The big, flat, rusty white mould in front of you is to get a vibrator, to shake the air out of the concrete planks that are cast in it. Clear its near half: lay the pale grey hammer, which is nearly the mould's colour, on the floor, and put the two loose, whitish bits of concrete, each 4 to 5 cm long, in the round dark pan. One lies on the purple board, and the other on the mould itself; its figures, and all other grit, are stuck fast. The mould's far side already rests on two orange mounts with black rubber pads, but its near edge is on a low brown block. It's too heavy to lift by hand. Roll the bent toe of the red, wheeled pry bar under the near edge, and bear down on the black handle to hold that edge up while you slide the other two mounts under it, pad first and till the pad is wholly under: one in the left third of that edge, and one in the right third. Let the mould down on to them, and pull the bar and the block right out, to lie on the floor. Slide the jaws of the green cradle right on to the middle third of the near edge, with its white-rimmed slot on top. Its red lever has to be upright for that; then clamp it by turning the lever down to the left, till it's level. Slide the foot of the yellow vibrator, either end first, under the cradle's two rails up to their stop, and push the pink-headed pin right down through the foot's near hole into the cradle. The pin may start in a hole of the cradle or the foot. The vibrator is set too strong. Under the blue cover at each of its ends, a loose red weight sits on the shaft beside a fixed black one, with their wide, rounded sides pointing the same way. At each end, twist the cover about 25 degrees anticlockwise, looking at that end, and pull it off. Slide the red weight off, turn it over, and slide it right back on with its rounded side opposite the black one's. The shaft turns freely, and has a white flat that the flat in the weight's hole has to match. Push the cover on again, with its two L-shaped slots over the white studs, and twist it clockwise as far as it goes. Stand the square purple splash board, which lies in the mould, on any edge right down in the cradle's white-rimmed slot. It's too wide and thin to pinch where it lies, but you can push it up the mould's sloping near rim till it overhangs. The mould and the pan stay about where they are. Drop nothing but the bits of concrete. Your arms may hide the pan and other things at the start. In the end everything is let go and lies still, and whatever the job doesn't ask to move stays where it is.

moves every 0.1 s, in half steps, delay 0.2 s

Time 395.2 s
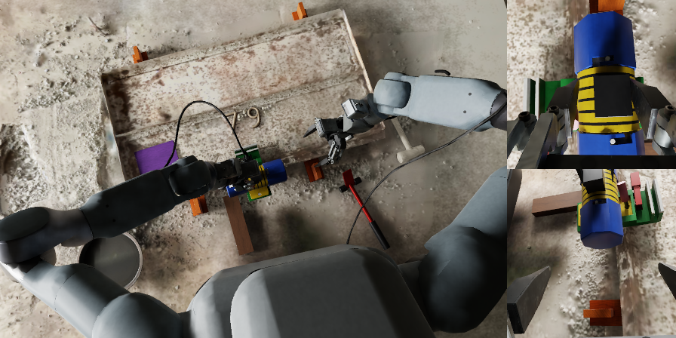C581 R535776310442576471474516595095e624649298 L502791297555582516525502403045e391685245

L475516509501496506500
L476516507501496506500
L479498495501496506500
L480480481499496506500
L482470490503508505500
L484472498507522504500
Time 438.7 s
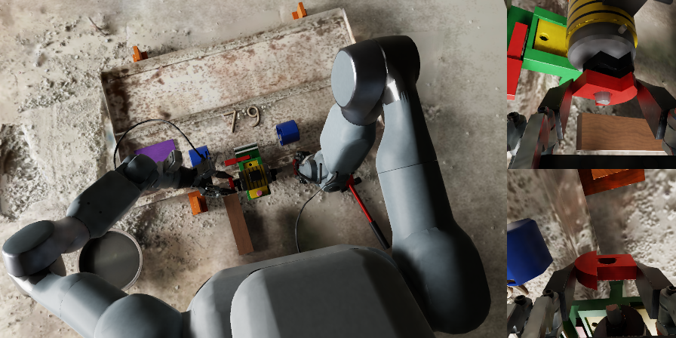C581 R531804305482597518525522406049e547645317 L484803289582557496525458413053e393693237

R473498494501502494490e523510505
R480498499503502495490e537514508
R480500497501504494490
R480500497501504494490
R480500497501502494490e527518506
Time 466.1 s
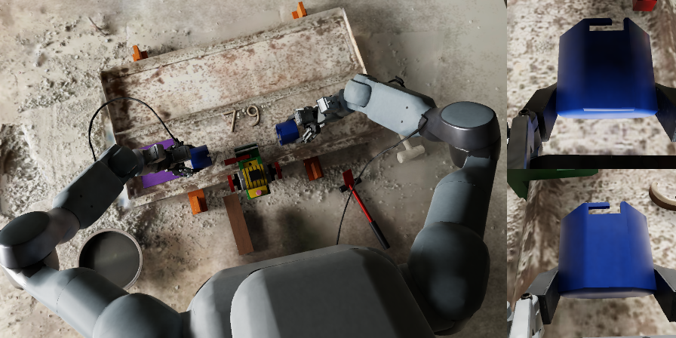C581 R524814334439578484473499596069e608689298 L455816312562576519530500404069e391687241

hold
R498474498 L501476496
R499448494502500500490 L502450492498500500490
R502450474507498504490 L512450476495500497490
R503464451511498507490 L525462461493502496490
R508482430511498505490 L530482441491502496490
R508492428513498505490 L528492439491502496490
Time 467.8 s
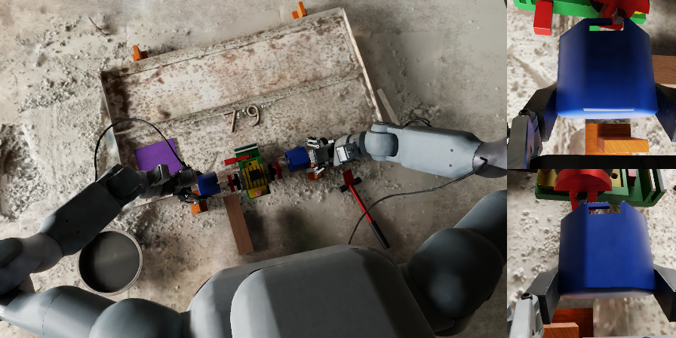C581 R530803309434575501474476594069e632679282 L464806287565575506528483406069e384681229

R492502482502500502490 L516502491
R493502484 L516502491498500500490
R494504480 L517502489
R494502488 L514502493498500498490
R498502491 L508502494
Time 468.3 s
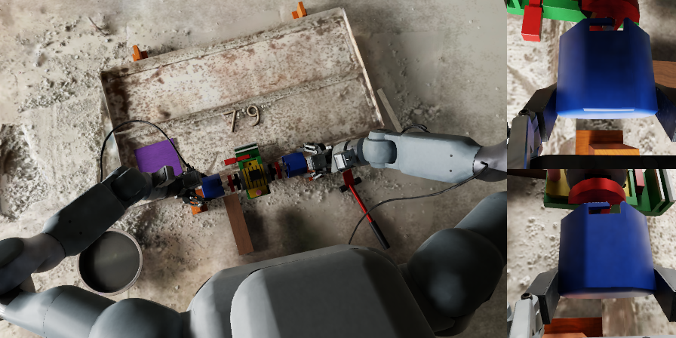C581 R528803306433574502474474593069e633679281 L467806286566575506529483406069e385682229

R499502494 L503502497
R499502496
R501504496
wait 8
R482498496502502500490 L513498505500502500490
R467498492502504500490 L528496513500504500490
R455496483 L539494517
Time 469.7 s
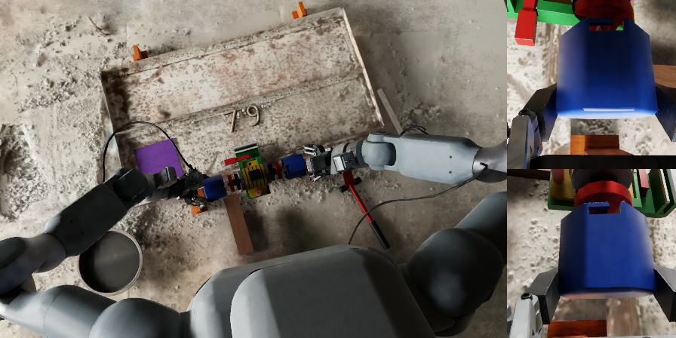C581 R527804305433575503475474593069e632680282 L469806286566575505528481406069e385683230

R454496485 L542494516
R471496493 L528494511
R477496495 L524496510
R479496495 L522498511
R475494492 L522496511
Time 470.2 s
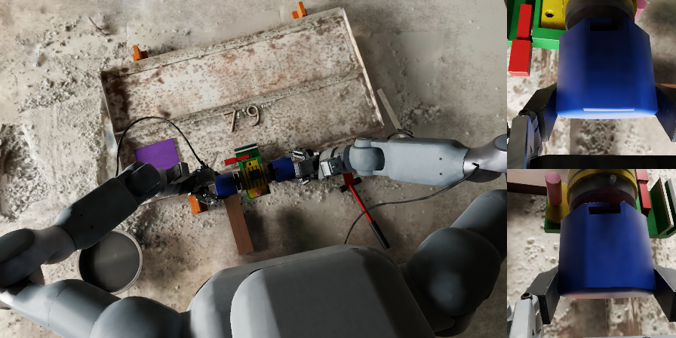C581 R519804303433575503475474593069e629683283 L477806288566575504527481405069e387685234

R482496496 L515496507
R486500499 L513498507
R488500499 L513498507
R490500498e499510494 L511500507
R490500498e499510494 L509500504
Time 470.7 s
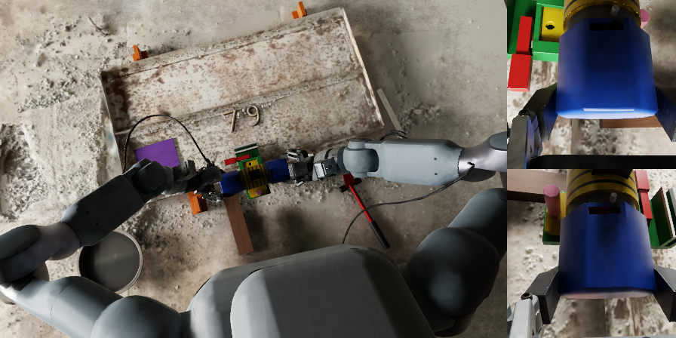C581 R515804301433574503475474593069e628684284 L481805289566575504527481405069e388686235

R488500497 L511500505
R486498497 L511500505
R486498497 L513498505
R488498497 L509498504
R492498498 L505498503e501508494
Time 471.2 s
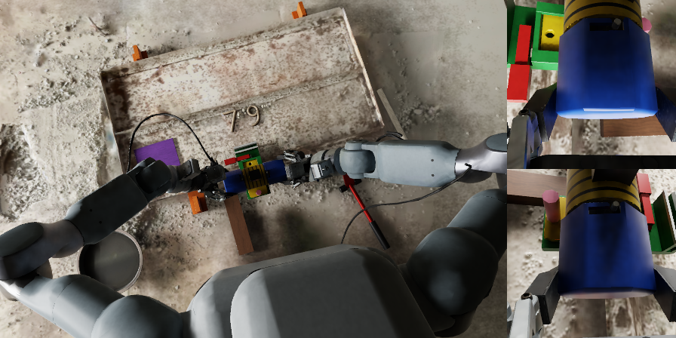C581 R513804301433574503475474593069e627686284 L484806290566575504527481405069e389687236

R496498499 L503498503e502508492
R496498499 L503498503
R496498499 L503498503
R496496499 L503498503
R496498499 L503498503
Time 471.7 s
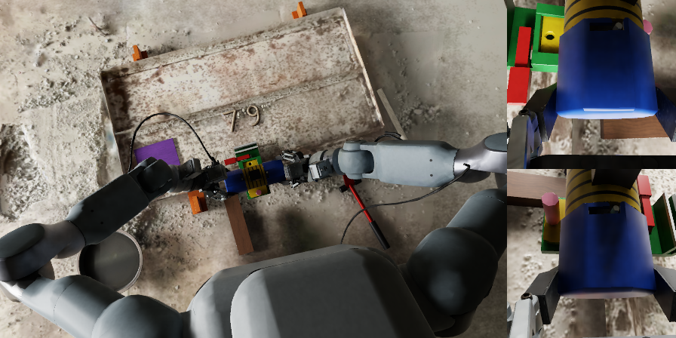C581 R512804301433574503475474593069e626686285 L484806290566575504527481405069e389688235

R496498499 L502498502
R496498499
R496498499 L503498503
R496498499 L503498503
R496498499
R496498499
R496498499
R497498497492500498490 L503498503506500501490
R495500497484500496490 L505500503510500502490
R495500497479500495490 L505500503519500504490
R495500497475500494490 L505500505527500506490
R495498497473498494490 L505498503529500507490
R497498497473498492490 L505498503531500507490
R497498497475498492490 L505498503531500507490
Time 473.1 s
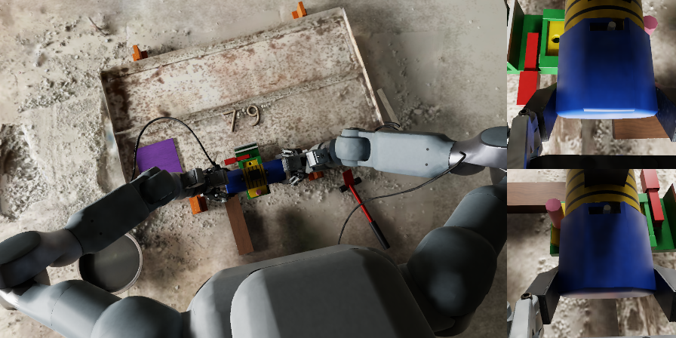C581 R512804300437577488475495597069e623686288 L484806292562576517527500404069e388688231

R497498497475498494490 L506498501529500507490
R497498497473500494490 L506498501527500506490
R497498497473500494490 L506498501529500507490
R496500499484498496490 L504498499518500504490e501510480
Re494510499 L505498497e501508488
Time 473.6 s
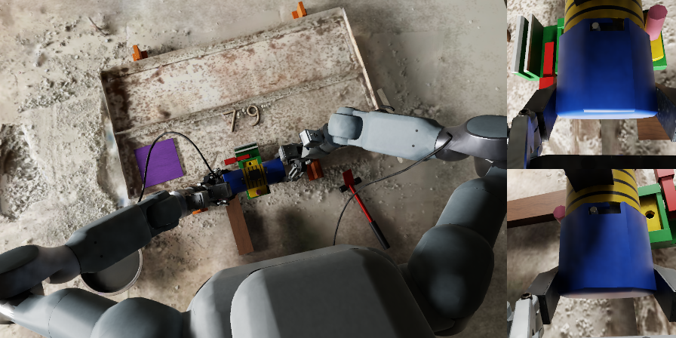C581 R512804299443576469476520595070e618688292 L483806293557573538526529408070e386688226

Re501508494 L504498499
L504498499
L504498499
L504498499
L504496499
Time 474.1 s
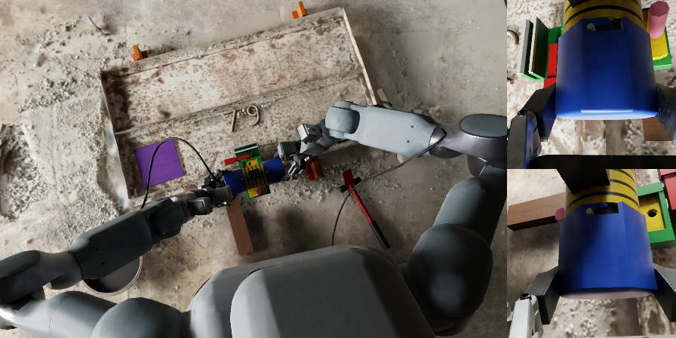C581 R512804300443576467475522594070e616689293 L483806293556573540526531408070e387689224

L504498499
L504498499
L504498499
L504498499
L504498499
L504498499
R498498498500500500532 L504498499500500500531
R498500498500500500532 L504498499500500500531
R498500498500500500527 L502498498500500500527
R504502501500502500510 L492502500500500502510
R503500503 L492502500
R506500501 L492502500
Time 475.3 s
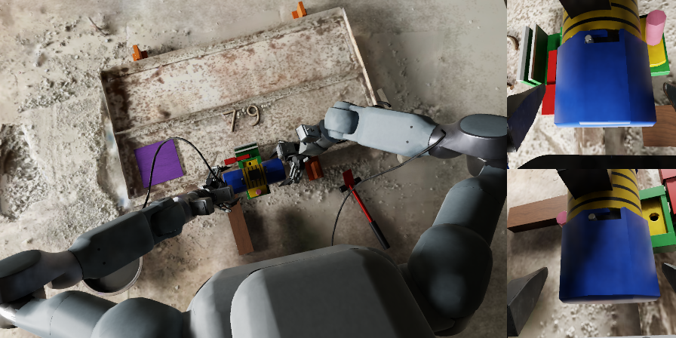C581 R511804299443575467475522594101e616689293 L485806293557572540525531408100e387689224

R505502503 L492502500
R507502504 L492502500
R524482514 L478482487
R538460523 L465460475
R547450529 L455450480496492499500
R546450525 L458448486494488499500
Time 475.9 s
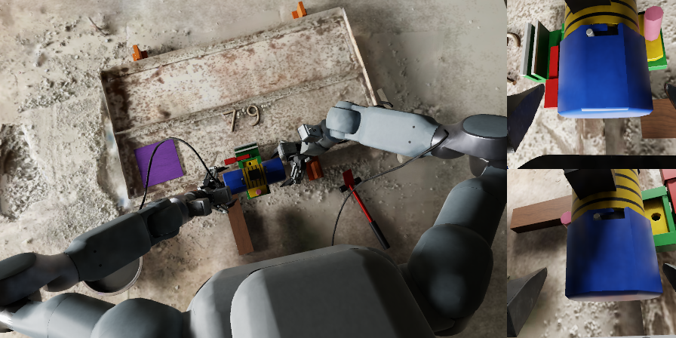C581 R514800300443575467475523594101e618687292 L480802291556573540525531408100e385685221

R553456512 L454458506490478500500
R556460507 L452468522486468499500
R549470499 L454474531485466501500
R542478497 L454478532485466501500
R534482495 L456476533485468501500
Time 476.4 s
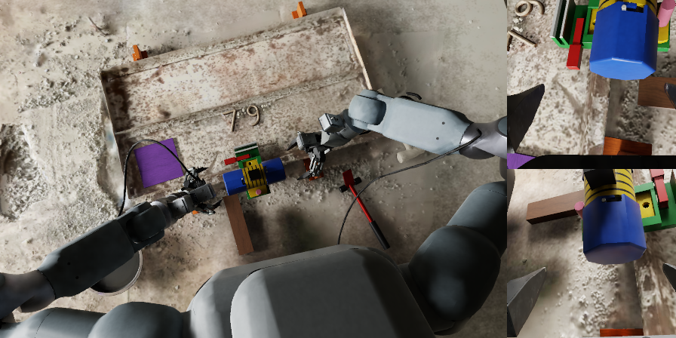C581 R526790302443575467476523594101e627678288 L467793292546578543546520414100e380676214

R531486497 L451478534485466501500
R531484497 L453480536487466501500e501500488
R537484498e524488475 L452484532487466503500e502504492
R533486499e522492476 L452488530485466501500
R525488498 L454490531485466501500
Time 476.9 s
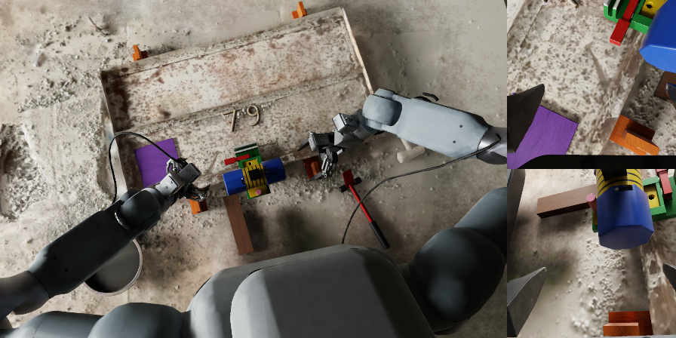C581 R533785301443575467475522594101e633674284 L455789299531585543572509431100e380674212

R519492498 L449496535485466501500
R516496500 L449500535485466501500
R510498500 L444506537485464503500
R508498502 L449508535485466503500
R508500502 L447512535485466503500
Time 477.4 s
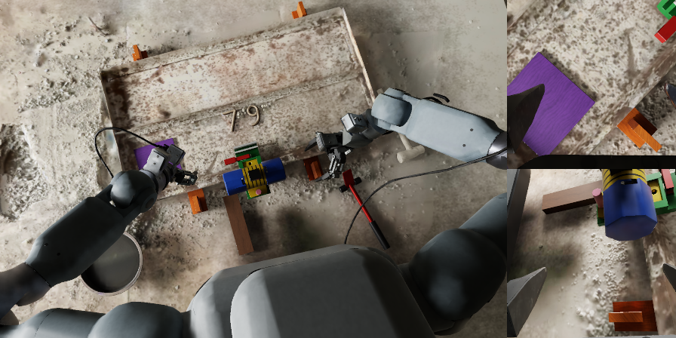C581 R537784300443575467475523594101e635673281 L444788306518591537590500456100e381677215

R507500504 L444514537485466503500e505504542
R507500504 L443520534485464503500e505500548
R507500504 L439524535485464503500
R507500504 L441530532485466503500
R507500504 L441530534485466503500
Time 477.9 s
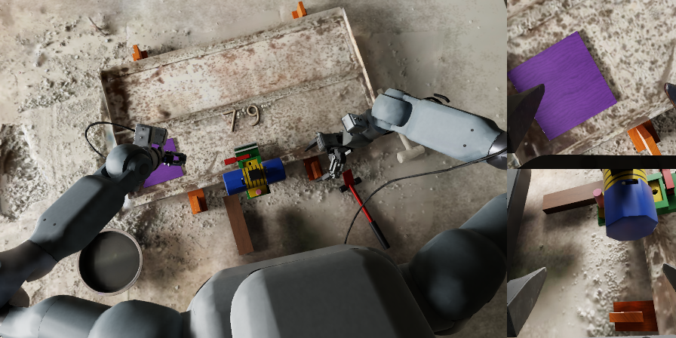C581 R536784300443575467475523594101e635673281 L432793314508596527599496487100e383680225

R505500503 L446526531485468503500e514500555
R503500503 L449522525487472503500
L458518521491478504500
L473512510495488503500
L479508510496490501500e503480531
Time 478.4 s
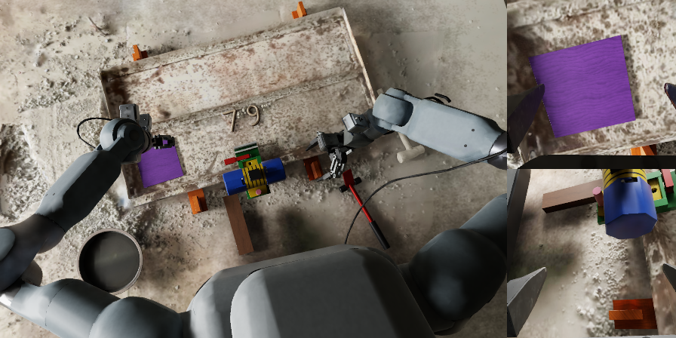C581 R537784301443575467475522594101e636673281 L421799320501599516599497514100e386681236

L479510510494488501500e504474538
L475508513495488503500
L477508509495490503500
L482508508496492501500
L484508507498492502500e504480528
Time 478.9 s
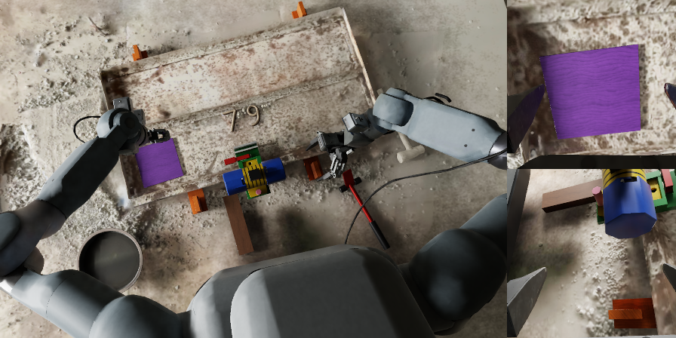C581 R537784301443575467475522594101e636673281 L417801322499599512597498522100e388679242

L482506506498490502500e503474531
L482504506497494503500
L488502506
L494502501
L496502501
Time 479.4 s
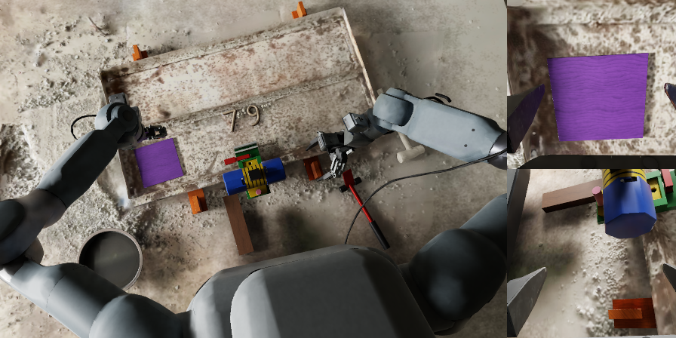C581 R537784301443575467475522594101e636673281 L415802323498600509596499527100e389677246

L496502501
L496502501
L496502501
hold
hold
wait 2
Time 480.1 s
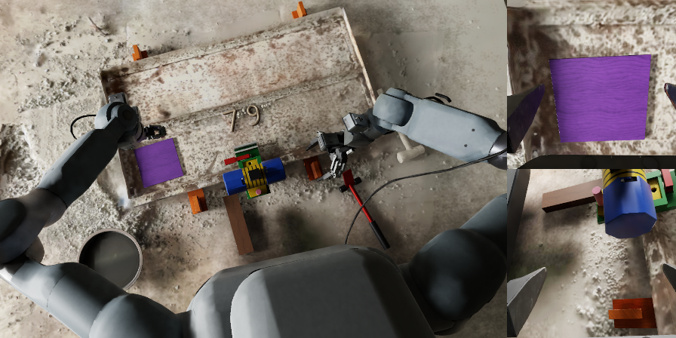C581 R537784301443575467475522594101e636673281 L415802324498600509596499528100e390678247

L496526507500498500484
L494550517500496500484
L488566516498496500489
L484568517498496502500e534522541
L483562511e532518538
L484554509500496502500
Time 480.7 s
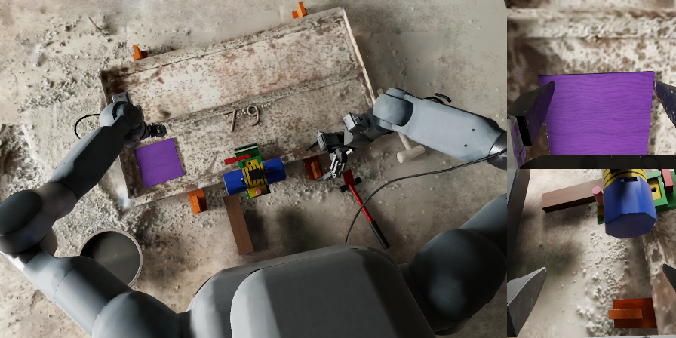C581 R537784301443575467475522594101e636673281 L414814328499600509595498530085e394682252

L487538495
L496528481
L507514469e492490498
L514506456498502500500e484480490
L516500450498506500500
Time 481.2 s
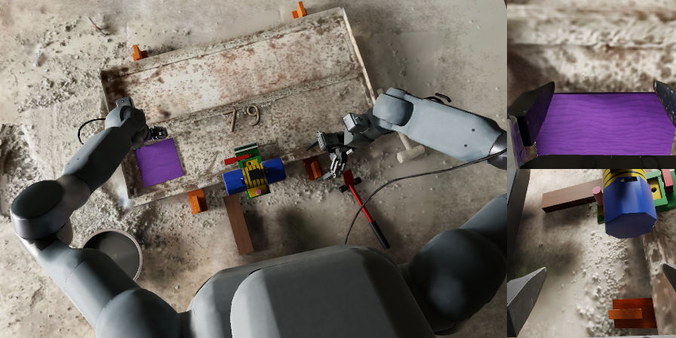C581 R537784301443575467475522594101e636673281 L413823327498599510595499532085e398685255

L520500449
L513500468
L515502471
L513500470
L512502466498502500500e491486494
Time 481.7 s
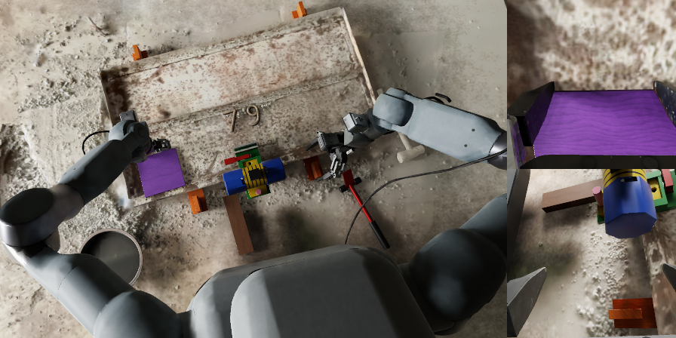C581 R537784301443575467475522594101e636673281 L416822318498600510595499530085e394682252

L509502477e495486503
L508500483
L508500483
L506500481
L506500481500502500500
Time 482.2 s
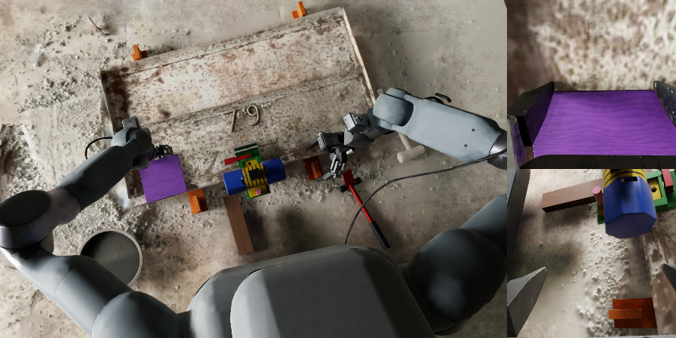C581 R537784301443575467475522594101e636673281 L418822313498600509596499529085e393680251

L507502479
L507502477
L506502483e499490504
L502502490e500490508
L501500496
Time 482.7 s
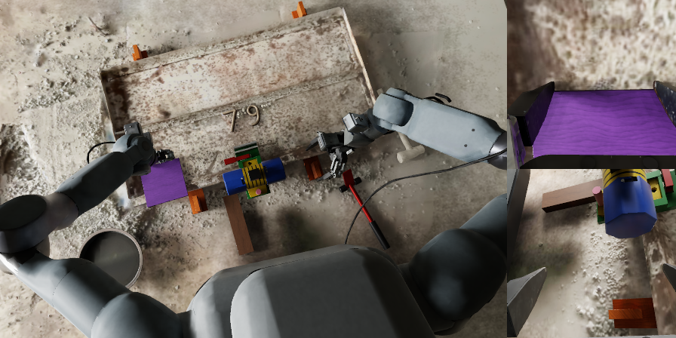C581 R537784301443575467475522594101e636673281 L419823309498600510596499529085e391680249

hold
hold
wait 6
L500472502500500500460
L501444504500500498460
L505440497510490490460
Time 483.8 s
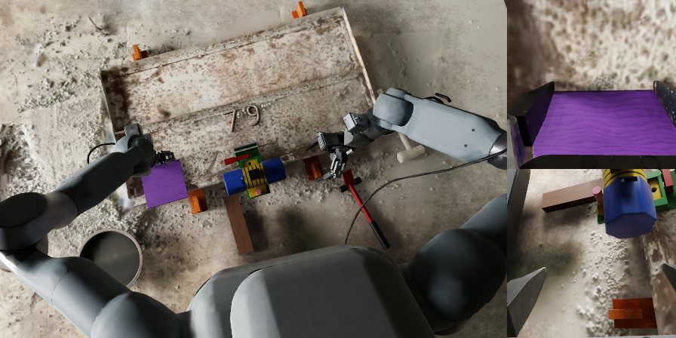C581 R537784301443575467475522594101e636673281 L419821308498600509596500528075e390677247

L510452484517480481470
L508470465518478477482
L512480466520478476492
L511486461518478477500
L508486463518478477500
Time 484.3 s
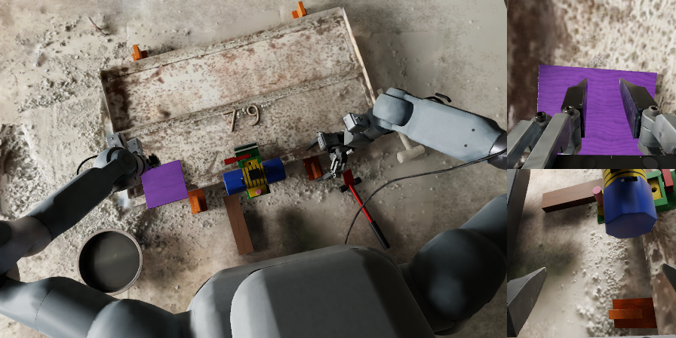C581 R537784301443575467475522594101e636673281 L420810304511597523589480542027e382670233

L512484466519478478500
L507486463519476480500
L509486461518476477500
L507488461518478477500
L505490460517478479500
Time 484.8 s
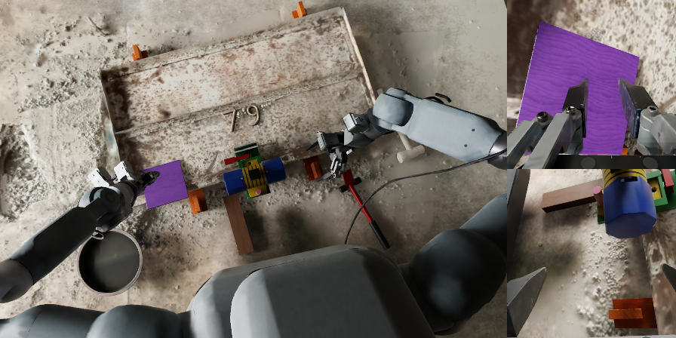C581 R537784301443575467475522594101e636673281 L422805296523587544571454553027e378667216

L505494458517478479500
L505496458518478477500
L502500457515476479500
L495506458515476481500
L500508457517478479500e506528483
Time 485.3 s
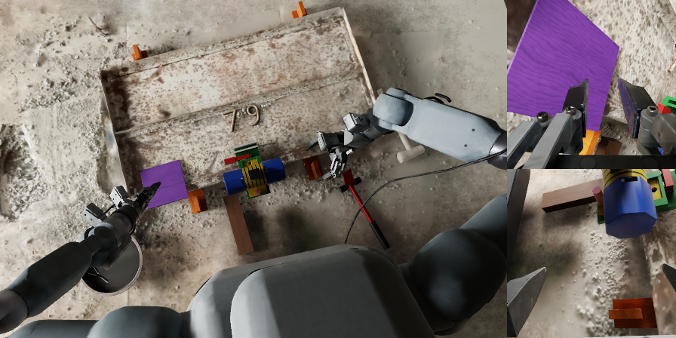C581 R537784301443575467475522594101e636673281 L425802288529572563547432556027e378667207

L500514455517478479500e509538486
L499516459517476479500
L499518459517478481500
L499520459517478481500
L499522461514480483500
